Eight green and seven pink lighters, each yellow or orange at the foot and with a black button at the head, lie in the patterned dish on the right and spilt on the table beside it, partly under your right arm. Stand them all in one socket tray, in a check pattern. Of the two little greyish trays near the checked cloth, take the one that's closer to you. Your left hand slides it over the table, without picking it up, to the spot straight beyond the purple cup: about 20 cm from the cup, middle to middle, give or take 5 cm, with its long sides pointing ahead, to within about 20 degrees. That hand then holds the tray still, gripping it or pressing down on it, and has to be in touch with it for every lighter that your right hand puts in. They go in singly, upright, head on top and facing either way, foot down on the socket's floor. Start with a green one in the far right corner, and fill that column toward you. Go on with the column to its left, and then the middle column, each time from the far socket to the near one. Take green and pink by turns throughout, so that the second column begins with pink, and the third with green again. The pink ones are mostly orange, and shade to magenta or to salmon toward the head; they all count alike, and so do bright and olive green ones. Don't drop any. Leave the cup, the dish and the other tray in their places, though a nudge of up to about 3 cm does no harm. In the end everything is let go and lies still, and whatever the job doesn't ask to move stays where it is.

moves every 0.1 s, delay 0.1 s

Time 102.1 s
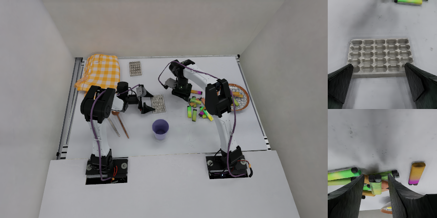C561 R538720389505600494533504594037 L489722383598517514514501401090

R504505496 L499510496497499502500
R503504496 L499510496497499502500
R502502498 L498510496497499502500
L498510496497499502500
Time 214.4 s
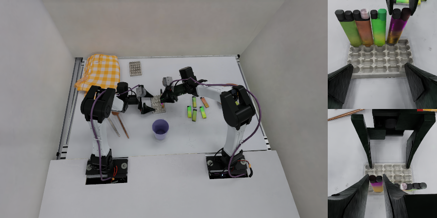C561 R498703375408536485484500599021 L489722382598516513513501401090

R500504499 L499510498497499503500
R500504499 L499509498498499502500
R499504499 L499509498498499502500
R500504499 L499509498498499502500
R500503499 L499510498497499503500
R500502499 L499510498497499503500
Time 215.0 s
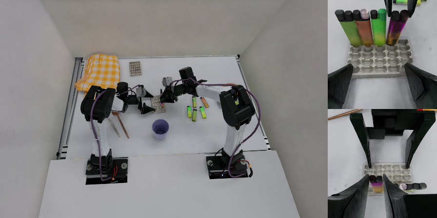C561 R498704376408536485484499599021 L489722382598516513513501401090

R500502499 L499510498497499503500
R500502499 L499509498498499502500
R500501499 L499509498498499502500
L499509498498499502500
L499510498497499503500
L499510498497499503500
L499510498497499503500
L499509498498499502500
L499509498498499502500
L499509498498499502500
L499510498497499503500
L499510498497499503500
L499510498497499503500
L499509498498499502500
L499509498498499502500
R500501499499500500514 L499509498498499502500
R500500500 L499510498497499503500
L499510498497499503500
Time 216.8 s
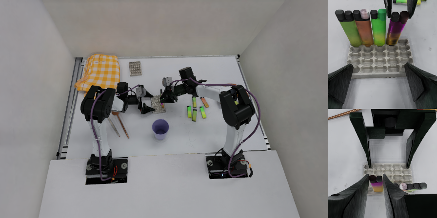C561 R498704375408536485484501599027 L489722382598516513513501401090

R499498502501500501493 L499510498497499503500
R500497503502501501492 L499509498498499502500
R500495503502500501493 L499509498498499502500
R502490504 L499509498498499502500
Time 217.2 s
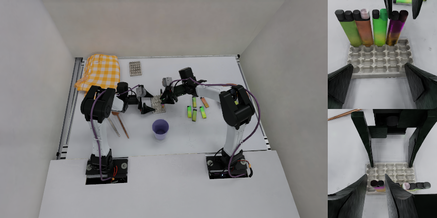C561 R498704375408536484484502599027 L489722382598516513513501401090

R503485504 L499510498497499503500
R509477505 L499510498497499503500
R514470506503500501500 L499510498497499503500
R526462509504500502500 L499509498498499502500
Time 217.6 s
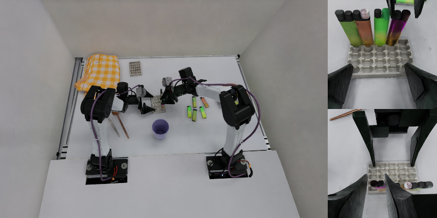C561 R499704374409537483484506599027 L489722382598516513513501401090

R535454511506500503500 L499509498498499502500
R541454512504505501509 L499509498498499502500
R540460510501509497509 L499510498497499503500
R539468506496513494508 L499510498497499503500
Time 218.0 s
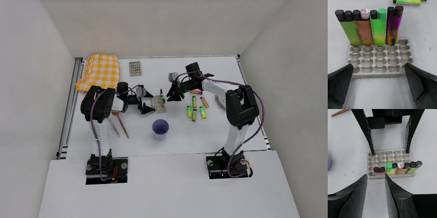C561 R509699377409540486489510599030 L489722382598516513513501401090

R537475507494515491500 L499510498497499503500
R540479510493518488500 L499509498498499502500
R542480512492519487500 L499509498498499502500
R544480513492520487500 L499509498498499502500
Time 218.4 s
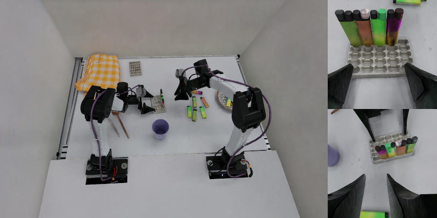C561 R519697378412547493503521598033 L489722382598516513513501401090

R544481512492521487500 L499510498497499503500
R544482511492521487500 L499510498497499503500
R544482511492521487500 L499510498497499503500
R544482512492521487500 L499509498498499502500
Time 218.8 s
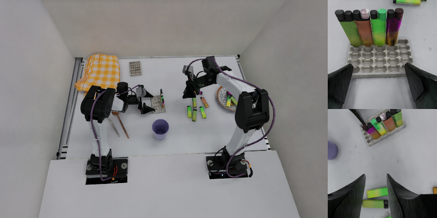C561 R531696380419559501525532591033 L489722382598516513513501401090

R545483511492522487500 L499509498498499502500
R546486510491522487500 L499509498498499502500
R546488509491522487500 L499510498497499503500
R546488510491522487500 L499510498497499503500
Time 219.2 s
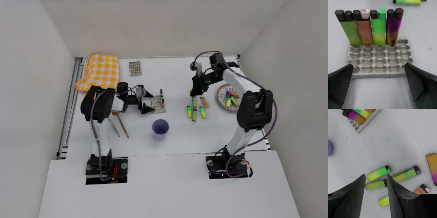C561 R543695383428569508546539580033 L489722382598516513513501401090

R546491510491522487500 L499510498497499503500
R546494510490522487500 L499509498498499502500
R547498509488522487500 L499509498498499502500
R547501509487523487500 L499509498498499502500
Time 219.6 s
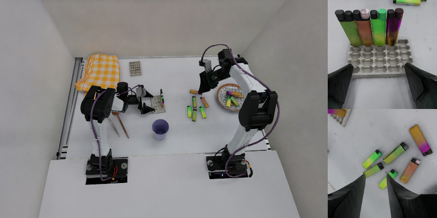C561 R554693385439578514566540564033 L489722382598516513513501401090

R548502508487523487500 L499510498497499503500
R548501507488523487500 L499510498497499503500
R548501507488522486500 L499510498497499503500
R548502507488522486500 L499509498498499502500
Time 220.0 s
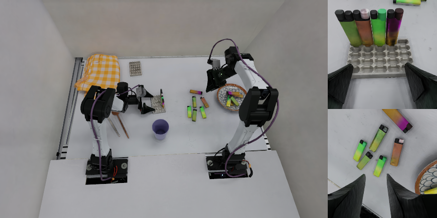C561 R566694388451586514581539543033 L489722382598516513513501401090

R548504507488522486500 L499509498498499502500
R548505506488523486500 L499509498498499502500
R549506505488523486500 L499510498497499503500
R549507505489523485500 L499510498497499503500
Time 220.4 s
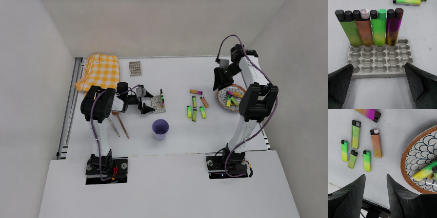C561 R578697391464593512592533520033 L489722382598516513513501401090

R549508504489523485500 L499510498497499503500
R549509504488523485500 L499509498498499502500
R547508504489522486500 L499509498498499502500
R538504502492517488500 L499509498498499502500
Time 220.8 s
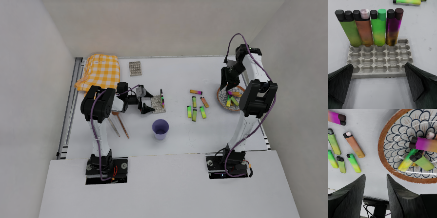C561 R590701393477597507597523496033 L489722382598516513513501401090

R534503499493514489500 L499510498497499503500
R530500499494512490500 L499510498497499503500
R529499502495511490500 L499510498497499503500
R527500501495510491500 L499509498498499502500
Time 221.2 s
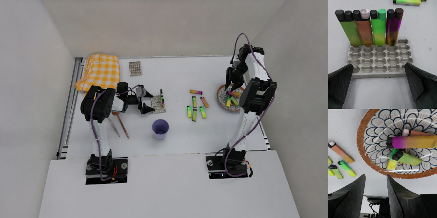C561 R597703394485599502597515481033 L489722382598516513513501401090

R523500498496509492500 L499509498498499502500
R519500497497506494500 L499509498498499502500
R515501497499504495500 L499510498497499503500
R513503499500502496500 L499510498497499503500
